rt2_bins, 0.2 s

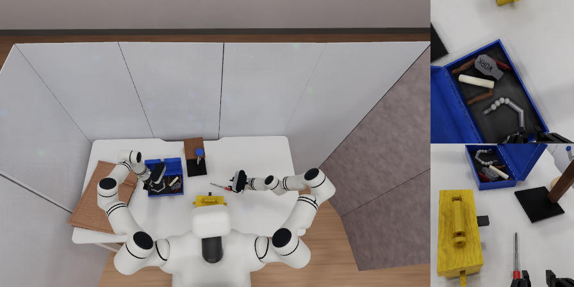R 369 -111 100, 34 47 -82, 94 -27 23, 28. L 373 308 75, -4 -8 -100, -93 37 0, 17. Camera -106 12 1395, 49 -3 -87, -3 -100 2

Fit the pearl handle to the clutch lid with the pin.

0 126 121 120 130 143 125 147 128 128 128 128 128 128 181
